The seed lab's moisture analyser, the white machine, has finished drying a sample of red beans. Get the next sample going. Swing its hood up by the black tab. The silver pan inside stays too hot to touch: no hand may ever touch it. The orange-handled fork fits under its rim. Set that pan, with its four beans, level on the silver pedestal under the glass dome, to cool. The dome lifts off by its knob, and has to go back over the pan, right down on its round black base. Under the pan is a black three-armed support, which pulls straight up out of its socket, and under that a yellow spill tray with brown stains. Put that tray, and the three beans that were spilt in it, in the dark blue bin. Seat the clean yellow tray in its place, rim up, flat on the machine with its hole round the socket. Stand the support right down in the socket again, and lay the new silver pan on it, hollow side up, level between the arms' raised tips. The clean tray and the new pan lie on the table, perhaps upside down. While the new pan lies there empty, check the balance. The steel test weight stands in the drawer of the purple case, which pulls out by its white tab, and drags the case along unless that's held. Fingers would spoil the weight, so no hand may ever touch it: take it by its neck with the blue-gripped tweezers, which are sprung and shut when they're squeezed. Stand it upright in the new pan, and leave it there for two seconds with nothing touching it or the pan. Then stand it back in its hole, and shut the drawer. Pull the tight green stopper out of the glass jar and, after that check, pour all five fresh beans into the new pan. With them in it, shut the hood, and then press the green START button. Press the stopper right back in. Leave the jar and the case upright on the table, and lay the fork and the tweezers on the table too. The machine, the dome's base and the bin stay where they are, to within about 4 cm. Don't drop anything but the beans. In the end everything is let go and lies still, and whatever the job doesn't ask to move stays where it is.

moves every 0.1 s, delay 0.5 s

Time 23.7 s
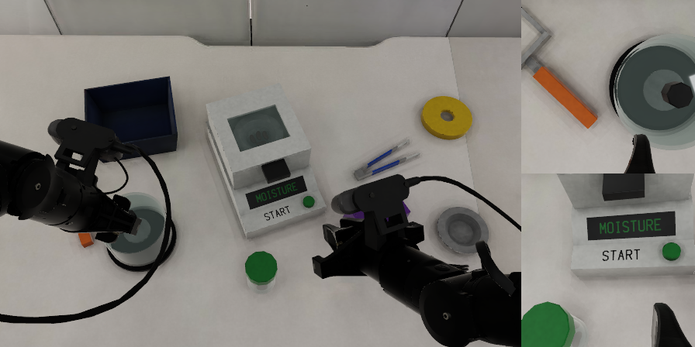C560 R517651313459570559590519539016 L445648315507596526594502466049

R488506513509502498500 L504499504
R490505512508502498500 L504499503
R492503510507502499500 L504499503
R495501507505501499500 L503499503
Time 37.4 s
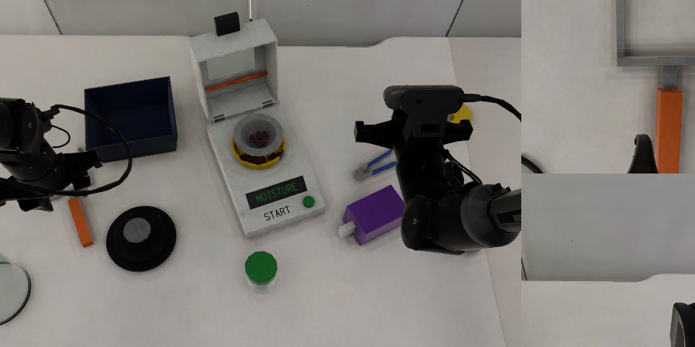C560 R543634358498524597600500502000 L422667331494599509590501543047

L499514498499500500487
L499507497499500500490
L500502496499500500495
L500501496
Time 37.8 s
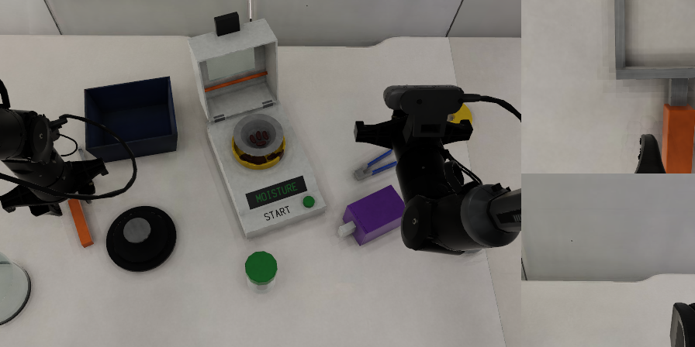C560 R543634358498524597600500502000 L421675332494599509590501543040

L500501496
L500501496
L500501497
hold
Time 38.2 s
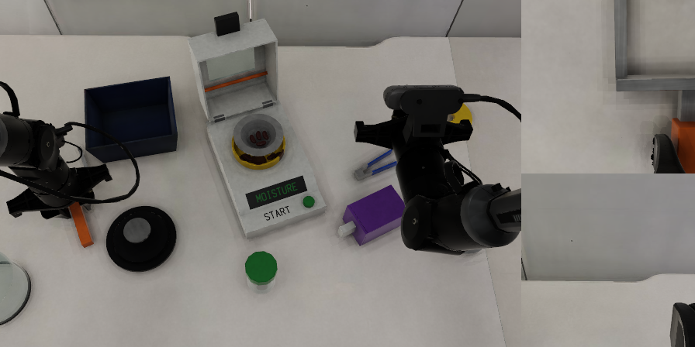C560 R543634358498524597600500502000 L421679332494599508591502543027

hold
hold
L500500500500500500473
L500500500500500500473
L500500500500500500486
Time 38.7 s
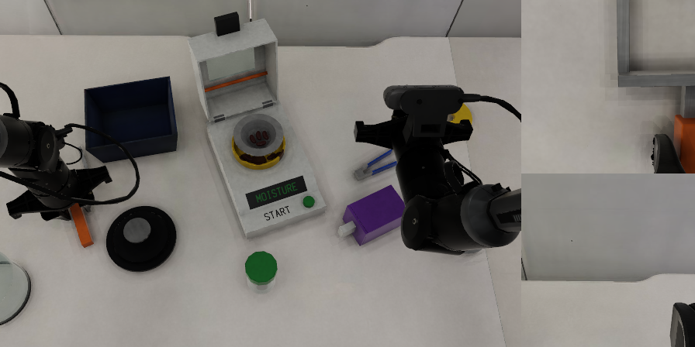C560 R543634358498524597600500502000 L421679331494600508591502542027

L500500500500500500486
L500499500500500500486
L500487500
L500474499
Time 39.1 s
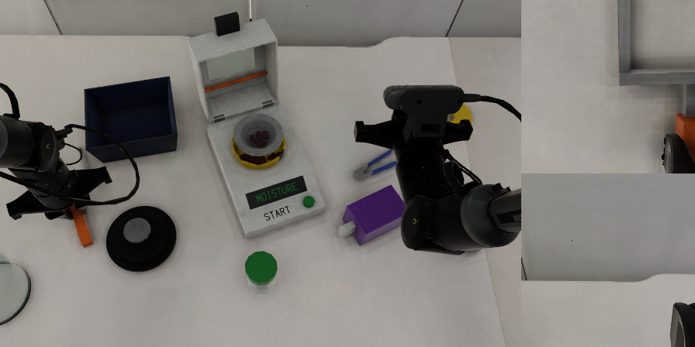C560 R543634358498524597600500502000 L421679331494600508591502542016

L501464492500503500490
L502460486500507500490
L503454476499512500490
L505449467499515500490
L508446463498517499490
L511445462498518499490
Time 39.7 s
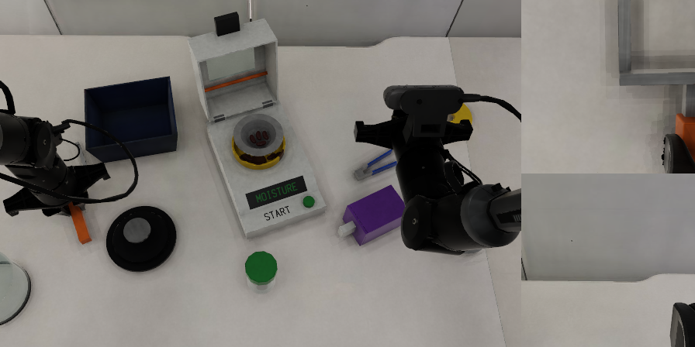C560 R543634358498524597600500502000 L421673331494599509591502542016

L519449463498520499490
L526453464499520499490
L532463470499518499490
L535472476499516499490
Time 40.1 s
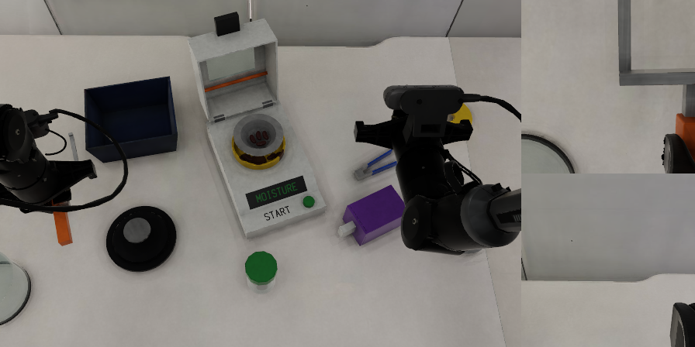C560 R543634358498524597600500502000 L422657323495599511596502528016

L533479482499513499490
L535483487499512499490
L539485491500511499490
L539487493500511499490
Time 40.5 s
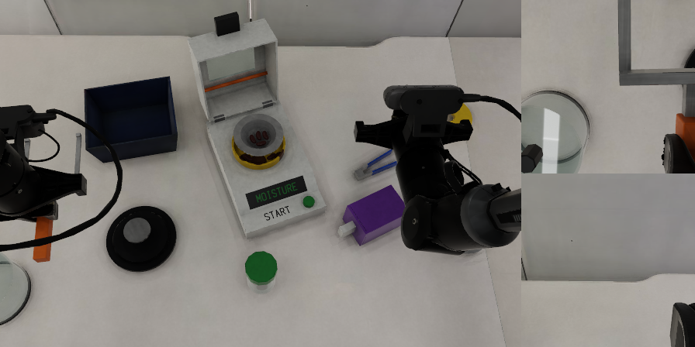C560 R543634358498524597600500502000 L428642313497599511600502509016

L540493497501512500490
L541499501501513500490
L530502503500509500490
L528509509501510500490
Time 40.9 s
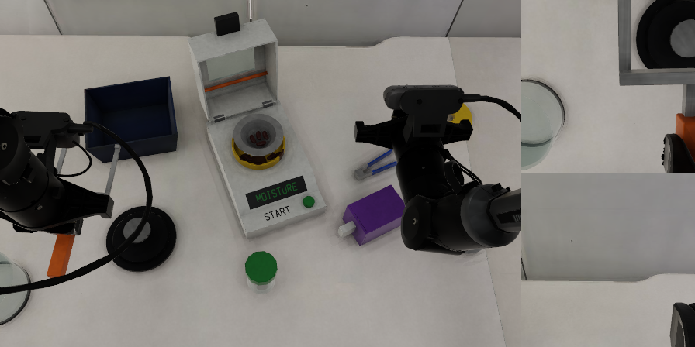C560 R543634358498524597600500502000 L441636306499600509600501490016

L529515514501512499490
L525513514502511499490
L521518518502511499490
L520524521502512499490
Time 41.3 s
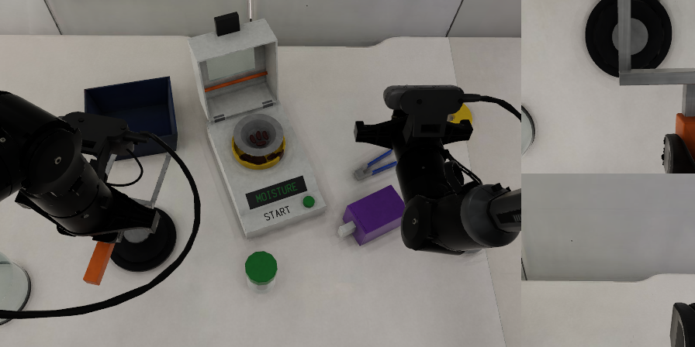C560 R543634358498524597600500502000 L454636304500600509597502476016

L520528523502513499490
L520529525502513499490
L518528524502512498490
L516524523501511498490
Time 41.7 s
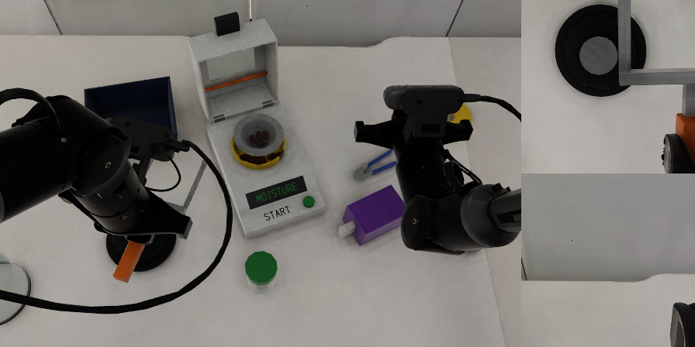C560 R543634358498524597600500502000 L461642307501600508594502467016

L512517518501508498490
L511512516501506498490
L510510515501504498490
L510508514501504498490
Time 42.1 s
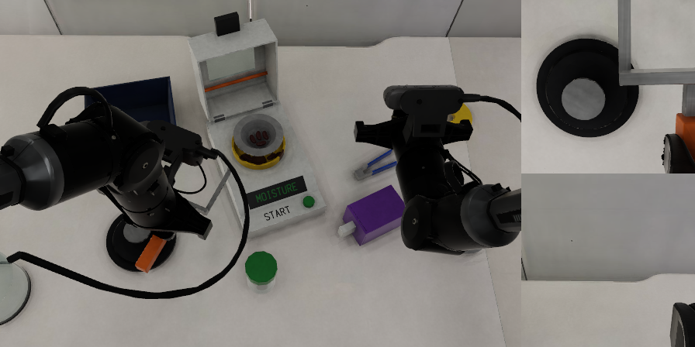C560 R543634358498524597600500502000 L465651312501600508590502456016

L509507513501503498490
L507505511501502498490
L507502512
L508500512
